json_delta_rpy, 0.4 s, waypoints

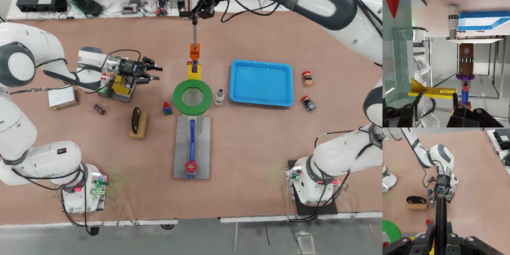R 444 -10 530, 5 61 -79, 100 -7 0, 17. L 421 154 237, -24 -97 0, 97 -24 0, 41. Camera -194 11 1120, 37 1 -93, -3 -100 -2

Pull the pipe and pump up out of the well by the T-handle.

{"right": {"position": {"x": 1.0, "y": -0.1, "z": 0.7}, "rotation": {"roll": 0.1, "pitch": -0.3, "yaw": 0.1}, "grip": 0.00}, "left": {"position": {"x": 0.1, "y": 0.3, "z": 0.1}, "rotation": {"roll": 0.1, "pitch": 0.2, "yaw": 0.0}}}
